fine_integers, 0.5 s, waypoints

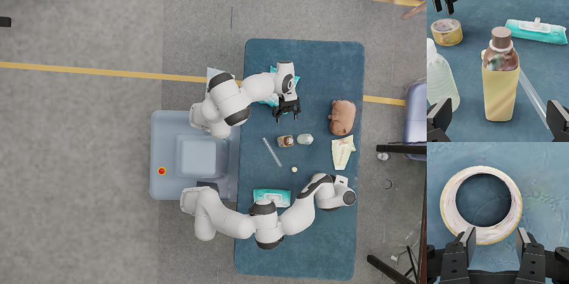R 662 -80 94, 2 2 -100, 98 -18 2, 38. L 375 263 189, 25 -81 -53, -96 -29 0, 85. Camera -56 107 2014, 3 0 -100, 99 11 3
66210,-7968,9356,-24114,-20098,-411,3824,37547,26318,18931,18801,-13856,10378,8497

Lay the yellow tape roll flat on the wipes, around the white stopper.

68591,-6530,10522,-24091,-20190,-2,3785,37537,26314,18934,18801,-13855,10383,8455
